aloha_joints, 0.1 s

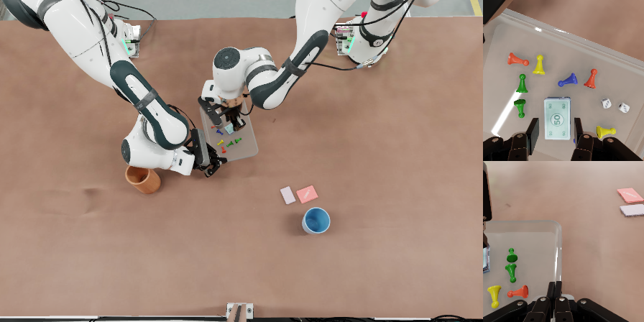R joints 19 42 15 -105 67 141 -130, 491 -53 31, -17 72 -67, 97 23 0, 4. L joints -39 37 -21 -105 22 139 -16, 350 -20 45, 3 -1 -100, -83 -56 -2, 45. Camera 866 32 1037, -35 -2 -94, 0 100 -2
[-0.687, 0.650, -0.362, -1.832, 0.380, 2.424, -0.276, 0.50, 0.328, 0.731, 0.268, -1.839, 1.164, 2.463, -2.264, 0.05]

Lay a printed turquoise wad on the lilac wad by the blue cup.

[-0.689, 0.663, -0.357, -1.826, 0.379, 2.428, -0.272, 0.51, 0.328, 0.731, 0.268, -1.839, 1.164, 2.463, -2.264, 0.00]
